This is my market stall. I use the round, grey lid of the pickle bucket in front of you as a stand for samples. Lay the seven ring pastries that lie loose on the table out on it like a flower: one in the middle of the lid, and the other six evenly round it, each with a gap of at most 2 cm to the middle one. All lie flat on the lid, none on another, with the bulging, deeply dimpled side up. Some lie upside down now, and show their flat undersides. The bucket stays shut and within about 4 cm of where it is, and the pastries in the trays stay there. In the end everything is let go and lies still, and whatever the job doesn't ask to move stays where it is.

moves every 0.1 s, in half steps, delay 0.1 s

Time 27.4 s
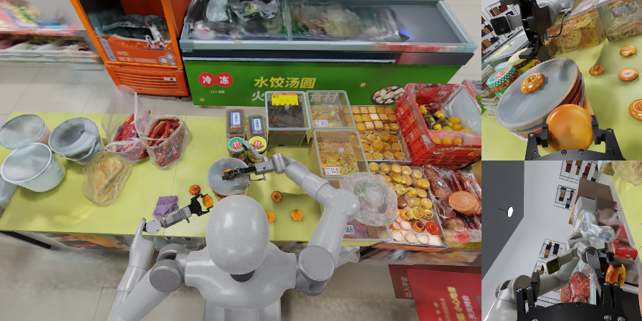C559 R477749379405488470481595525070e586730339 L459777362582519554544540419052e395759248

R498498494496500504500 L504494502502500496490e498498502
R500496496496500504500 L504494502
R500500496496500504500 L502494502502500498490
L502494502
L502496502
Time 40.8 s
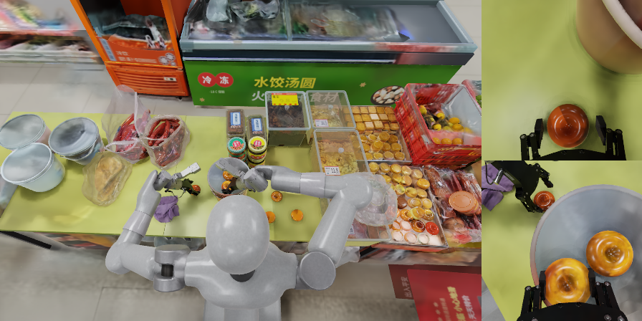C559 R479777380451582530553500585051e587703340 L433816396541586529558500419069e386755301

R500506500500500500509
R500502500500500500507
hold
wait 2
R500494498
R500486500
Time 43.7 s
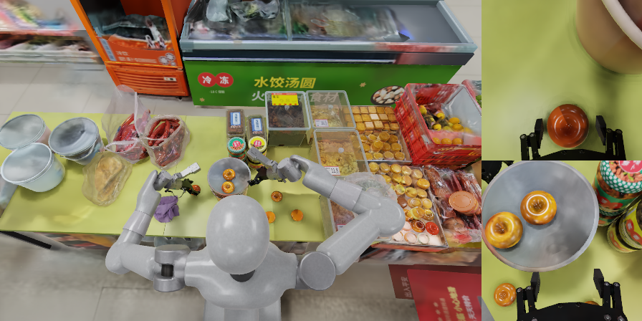C559 R513768389451580533556500583070e609705321 L433816396541586529558500419069e386755301

R508504498
R500504498
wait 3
R514528507498502500500e502508500
R549594521496508498500e506528494
R597672522492516494500e513550489
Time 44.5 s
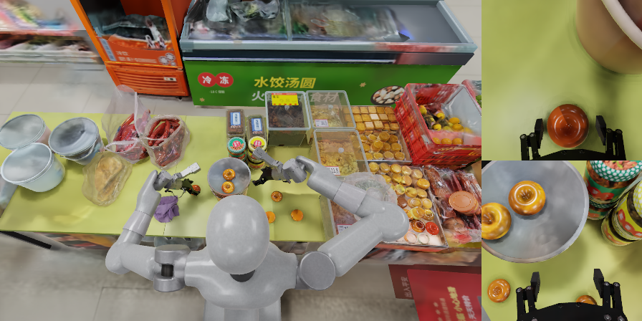C559 R518773391451580535557499582070e612707318 L433816396541586529558500419069e386755301

R627720493487514489500e515560481
R626714461485508485500e515554479
R591652455487504489500e509538483
R540568472492502496500e504518492
R510516493
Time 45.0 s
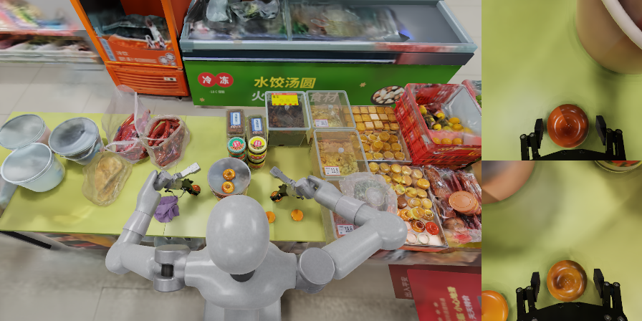C559 R542815388461586531563500578070e615718314 L433816396541586529558500419069e386755301

hold
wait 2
R500512502
R500520502
R502520500
R502518500
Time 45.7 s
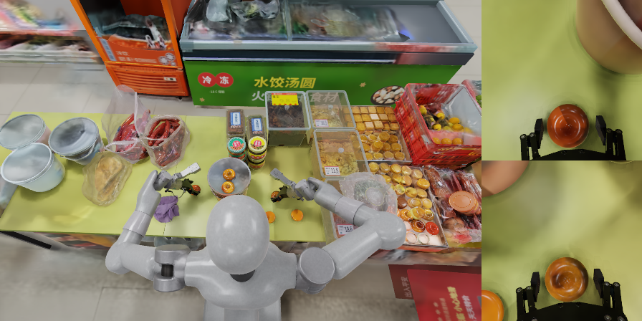C559 R543818388461587531563500578070e614719314 L433816396541586529558500419069e386755301

R502520500
R500520500
R500514500
R500512500
R502514500
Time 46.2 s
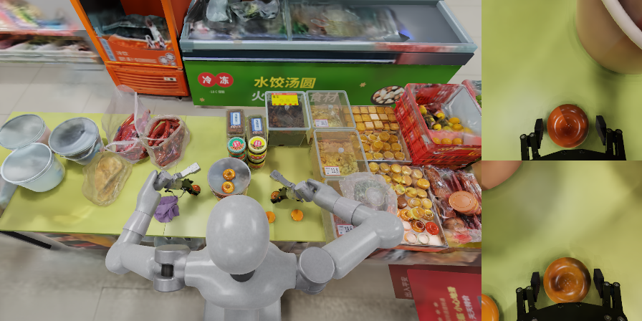C559 R543821388461587531563500578070e614720315 L433816396541586529558500419069e386755301

R502512500
R500506500500500500460
R500502500500500500460
R500502500500500500460
R500502500500500500460
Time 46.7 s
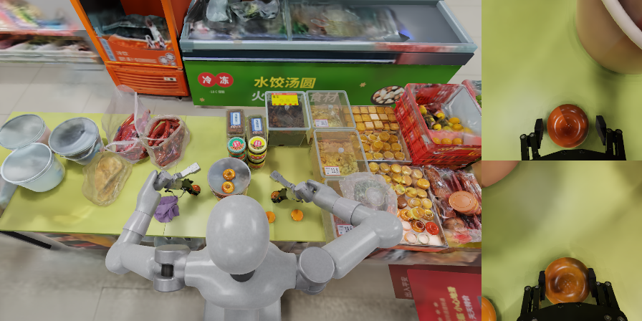C559 R543823388461587531563500578052e613721316 L433816396541586529558500419069e386755301

R500502500500500500460
R502502500500500500460
R502490500
R500480500
R500468502
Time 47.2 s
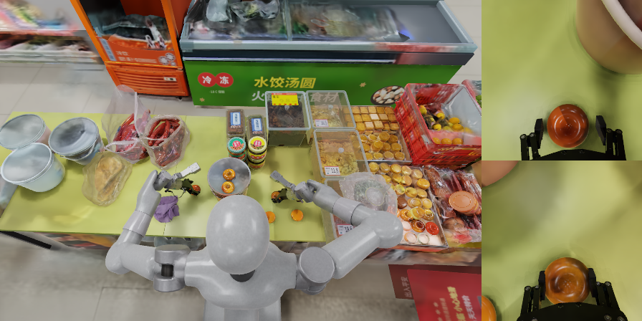C559 R544822387461587531563500578052e613721315 L433816396541586529558500419069e386755301

R498462504
R498474506
R498488506
R498494502
R498494502
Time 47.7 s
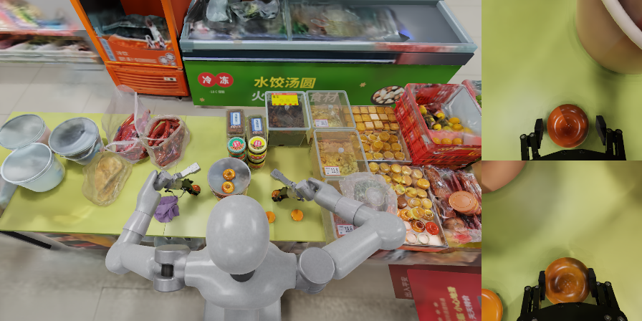C559 R544818387461587531563500578052e614719314 L433816396541586529558500419069e386755301

R498494504
R498494504
R498494502
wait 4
R487476519500498500490e493492512
R454408563502494500490e476474539
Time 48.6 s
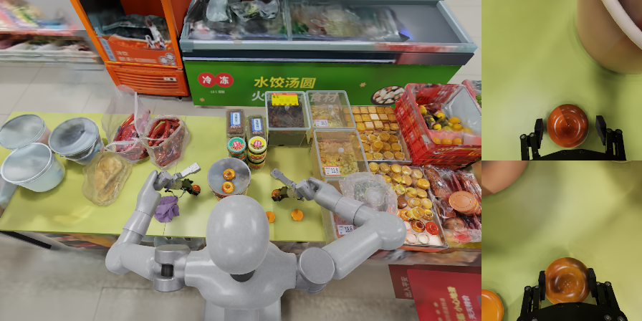C559 R543817388461587531563501578052e613718315 L433816396541586529558500419069e386755301

R412324603508488502490e456448562
R380268605510484505490e442426569
R382270571508484504490e440420559
R414334537508488504490e456440535
R463426516506494500490e481472513
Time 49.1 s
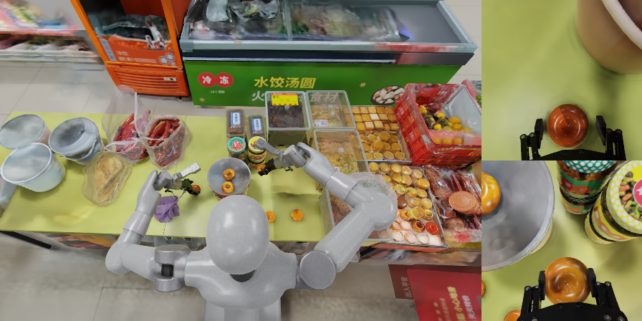C559 R521774405455585528555501584052e604706327 L433816396541586529558500419069e386755301

R494486504
hold
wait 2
R472504504e481498517
R408514503498498498490e439494548
R356526490494496494490e404494570
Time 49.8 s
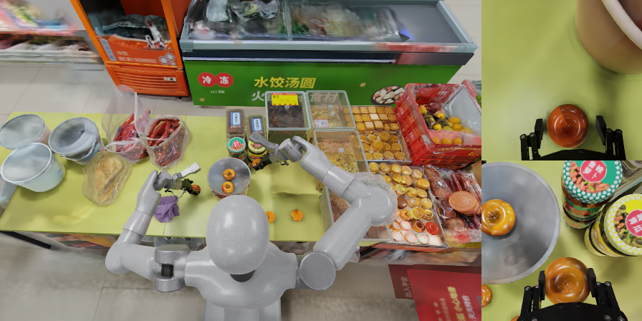C559 R514768407455585529554500584052e599702330 L433816396541586529558500419069e386755301

R373528480494494492490e410496559
R437516486498496496490e454500527
R486506497
R502504500
hold
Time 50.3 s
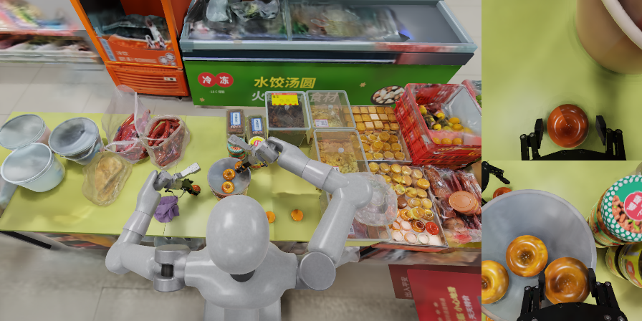C559 R495771405458587526553500585052e586701340 L433816396541586529558500419069e386755301

hold
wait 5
R500512502 L500510500498500502500
R500522502 L500522502
R502528502 L498526500
R500526502 L498524500
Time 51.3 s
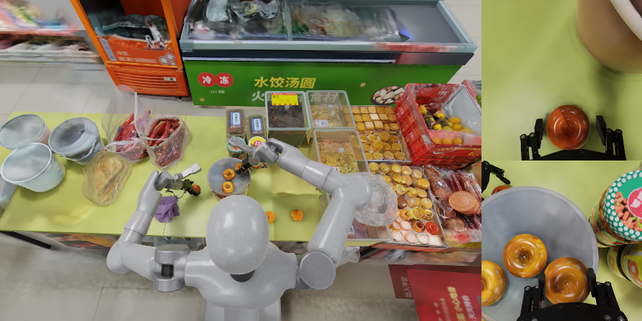C559 R495774405457587526553500585052e586702340 L433818397541587529558500419069e386755301

R500518502e494494502 L498520498
R500514502e492490502 L500518498
R500510504 L498518500
R500504502500498500514 L498512498500500500460
R500504500500498500508 L498506498500500500460
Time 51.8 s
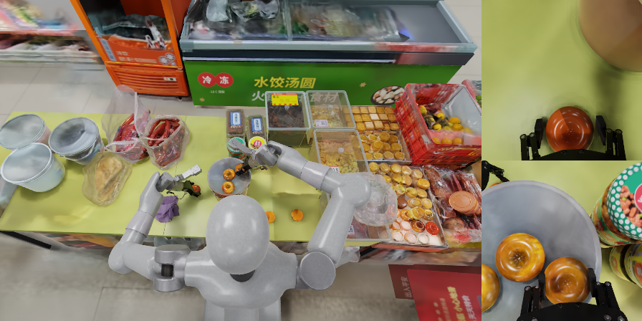C559 R495779405457587526553500585053e585703340 L433822397541587529558500419064e387757302

R502504500500500500506 L498504498500498500460
R504504502 L498502500500498500460
R502504500 L498502498500500500460
L498502498498500500460
R502494500 L498490498
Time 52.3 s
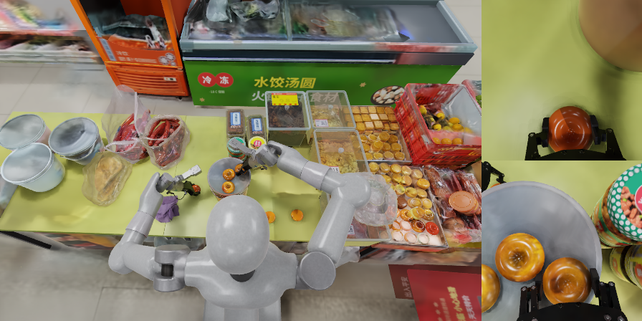C559 R495779405457586526552500585060e585702340 L433822397541586529558500419052e387757301

R502486500 L498480500
R502476500 L500470502
R498466502 L500466504
R496470504502500500511 L500478504
R496480502502500500511e494478498 L500490504
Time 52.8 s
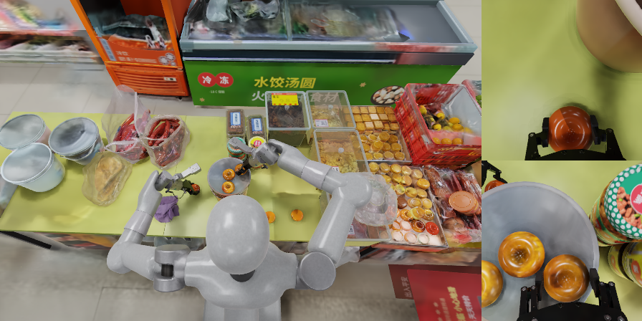C559 R495776405458587526553500585061e585701340 L433818396541587528558499419052e386755301

R496486502500500500507e494480498 L500496502
R498484504 L500496502
R496484504 L500496502
R498486502
R496486502
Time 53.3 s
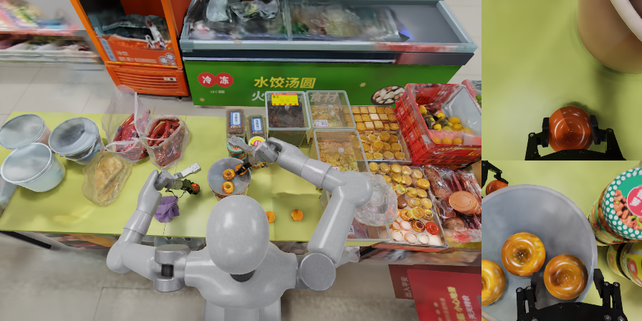C559 R495774405458587525553500585070e585698340 L433817397541587529558499419052e386755302

R496486502
R496484502
R496486502e498482496
R496488502e498482496
R498490504
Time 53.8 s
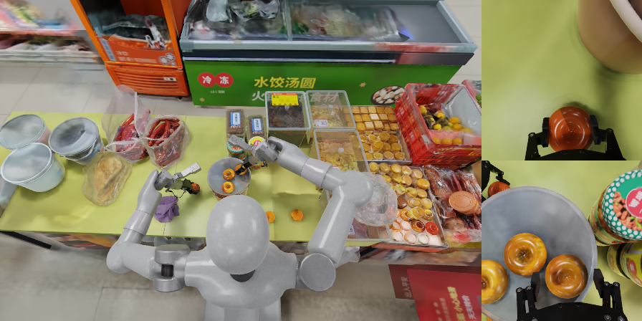C559 R495773405458587525553501585070e584697339 L433817397541587529558499419052e386755302

R496492502
R496492502
R496492502
R498494502
R498496502
hold
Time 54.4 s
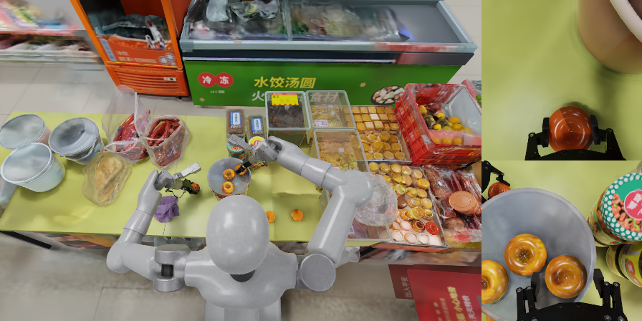C559 R495772405458587526553500585070e586696338 L433817397541587529558499419052e386755302

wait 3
R512496497502502502500e517502491
R543488488504512506500e554504471
R579482479505524510500e589508445
R596476468507530512500e605512424
R590478461507530512500e595514421
R560484467504520508500e564510442
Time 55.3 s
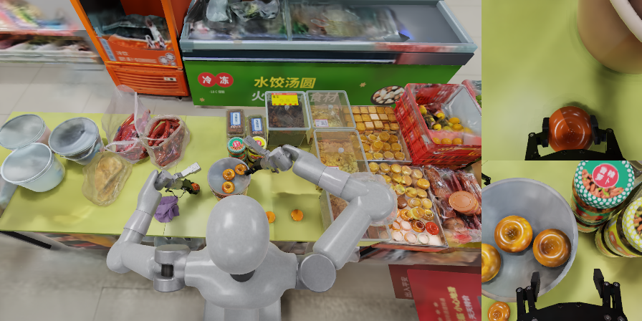C559 R509767400457582537566501575070e599697329 L433817397541587529558499419052e386755302

R527494484500508502500e526506473
R506498494
hold
R502502498
R502502498
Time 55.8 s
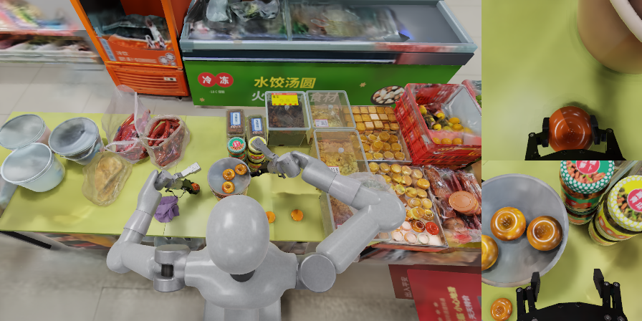C559 R515766397457581540570502571070e607699322 L433817397541587529558499419051e386755302

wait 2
R518518495498504500500e508508492
R563560486494510494500e527526476
R618614465485518487500e545544453
R656654431477524485500e558556429
R674670396473528480500e560558407
R668664368471528480500e554552397
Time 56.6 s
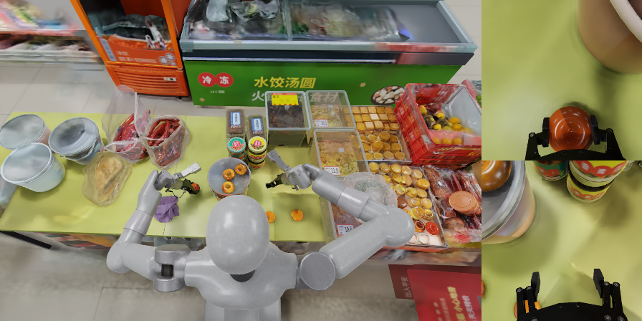C559 R540789388471588537579500561070e615707312 L433817397541587529558499419051e386755302

R645642356471524482500e542540400
R610608368475518486500e527526415
R565564410484510493500e515514443
R526526459492504498500e505504476
R505508488
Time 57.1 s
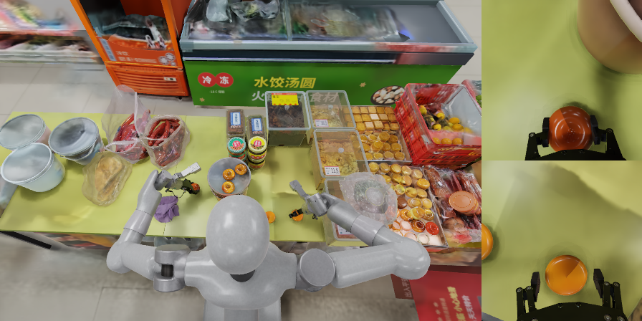C559 R568815361487596523588500548070e623714293 L433817397541587529558499419051e386755302

hold
hold
hold
L504492502502502500490e498496502
L515470513504506498490e491482512
L529442524508510494490e486464525
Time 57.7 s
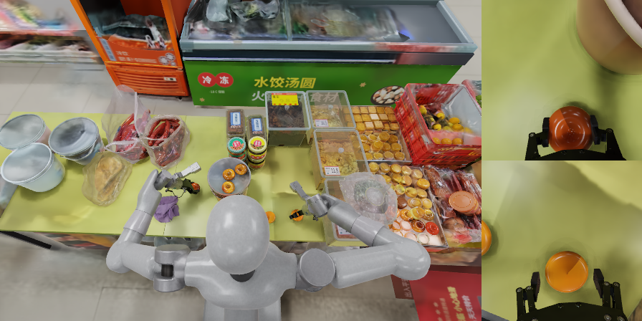C559 R568816360488597522588500548070e623715292 L433815397542586529558499418051e385753302

L534416532512512493490e480446531
L532402532512512493490e476430533
L524392527512512493490e474420529
L513388523510508493490e475416519
L503390516509502490490e476418507
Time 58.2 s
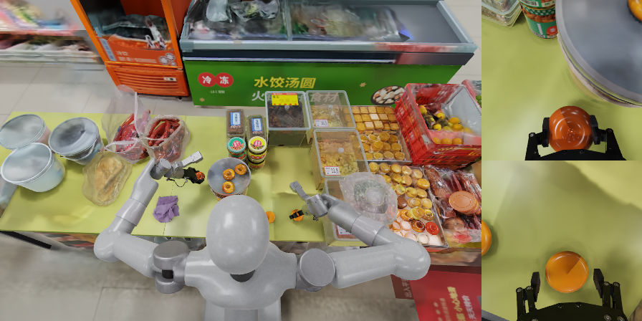C559 R568816360487597522588500548070e623715292 L442793403552580531549501413051e380738308

L495396512509498488490e476424493
L488408507507496488490e481434485
L484424505507494488490e485446481
L486442503505494490490e489462481
L490466501502496496490e493478488
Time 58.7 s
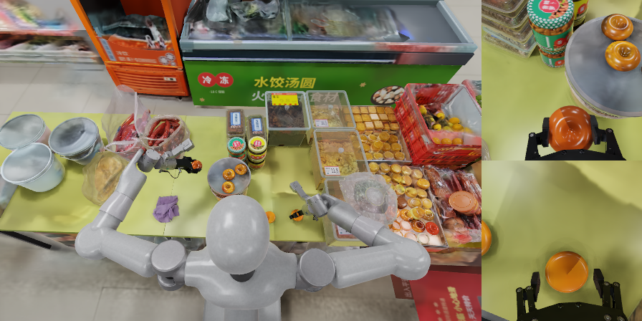C559 R568816360487597522588500548070e623715292 L441769405560571536552500414051e375722307

L496486502e498492496
hold
hold
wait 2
L522506505496500500490e505500516
L573514512490502505490e523492555
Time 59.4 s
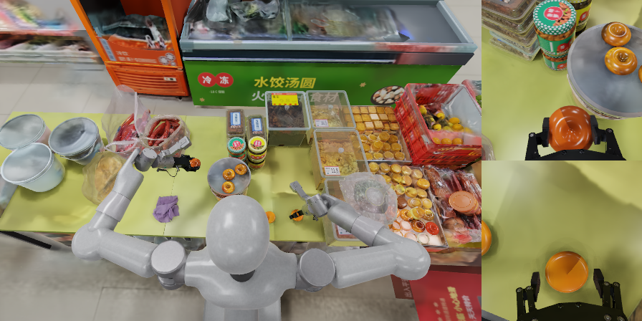C559 R568816360487597522588500548070e623715292 L441766405561570537553499415051e376719307

L628518512485508515490e548476597
L640518504484514527490e567454614
L608516498488512535490e572440600
L560506500494508530490e552450563
L522500501499504514490e525476525
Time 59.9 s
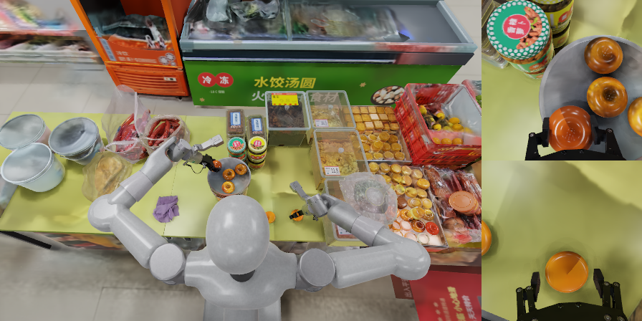C559 R568816360487597522588500548070e623715292 L467772406547585524548498412051e387712327

L502498504
hold
hold
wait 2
R500510500 L500510500
R502520500 L498522500
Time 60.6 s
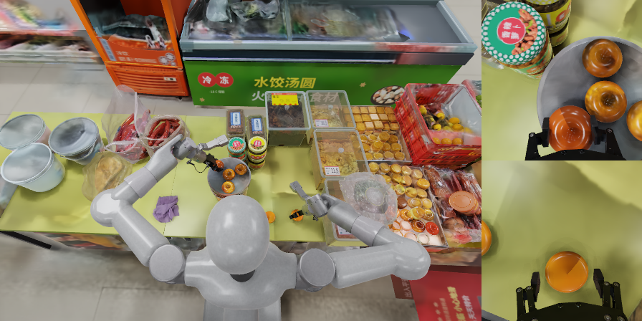C559 R568816361487597522588500548070e623715293 L468772406544587524547500412051e390709330

R502528498 L496530500
R502530498 L496530500
R500526496 L498526500
R500520496 L498522500
R500512496500500500460 L498512500500500500514
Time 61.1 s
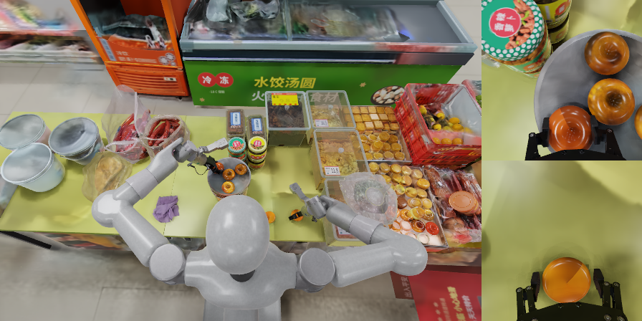C559 R568822361487597522588501548070e623716295 L468778406544587523547500412051e390711330

R502506498500500500460 L498506500500500500509
R502502498500500500460 L498502500500500500506
R502502498500500498460
R502502498500500498460
R500502496500500500460
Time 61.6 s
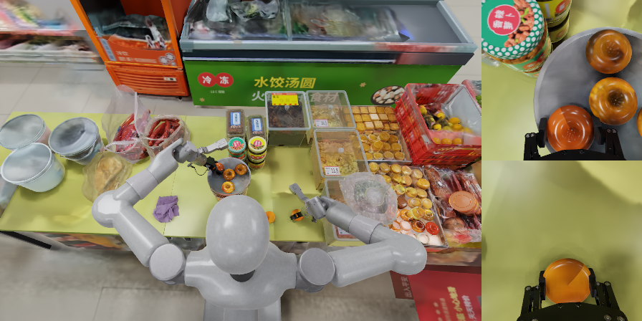C559 R569823361488597523588500548051e623716295 L468778406544587523547500412059e389711330

R500494496 L500498500
R500488498 L500492500
R500478502 L500482500
R498470506 L500472502e500476498
R496466508508498504490 L504468500494500494511e504476500
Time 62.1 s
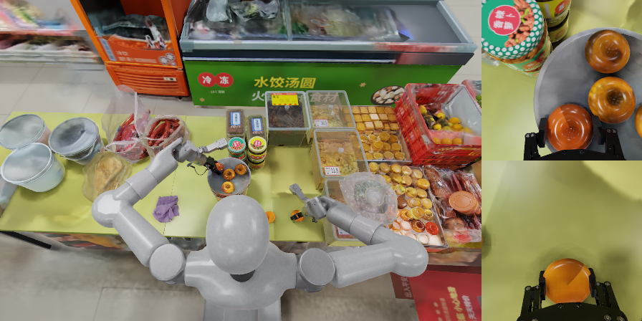C559 R569821360487597522588501548051e623715293 L467777406544587523547499412059e390711330

R493466510514496509490 L506470498489498489511
R493468510516496509490 L510474497485498487508
R491468510516496509490 L512474495485498487500
R487470509516494509490 L514474493485498485500
R487470509516496509490 L517476491485498485500
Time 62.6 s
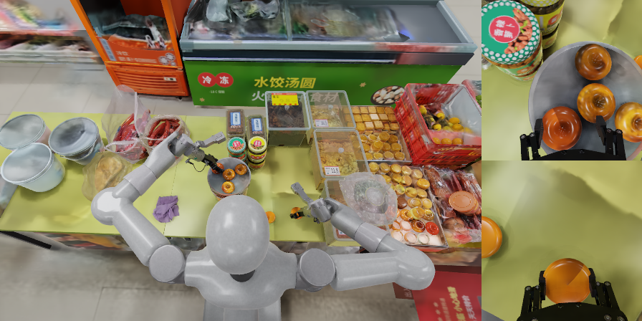C559 R566814361479593531585502552051e625715285 L470771404553584513548484414070e391708331

R486470507516496509490 L519480491485498487500
R485470509516496507490 L521482489483498487500
R485472509514496507490 L519482487483498485500
R484472507514494509490 L519484487483498485500e508490506
R485472509516496509490 L519486487483498485500e510490507
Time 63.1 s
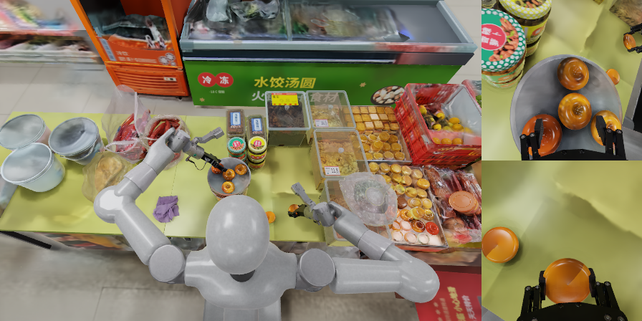C559 R562807362471586541583501556051e625715277 L474766401564577502546464419070e392708332

R485472509516496509490 L519484491485498487500
R484474505514496507490 L521484489485498487500
R484476503514496507490 L521486485485498487500
R482476503514496509490 L521488485483498485500
R484478503512496509490 L521488487483498485500
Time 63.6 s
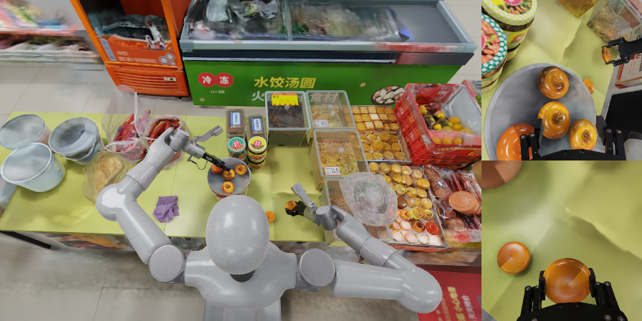C559 R557800364463578550580500560051e625715271 L479762397573568492541447426070e394708334

R484478503512496507490 L523488487483498485500e510496509
R482478503514496507490 L523486485483500485500e510494509
R480478503514496507490 L519490487485500489500
R482478503512496507490 L521490487485498487500
R482478503512496509490 L521490483483498485500
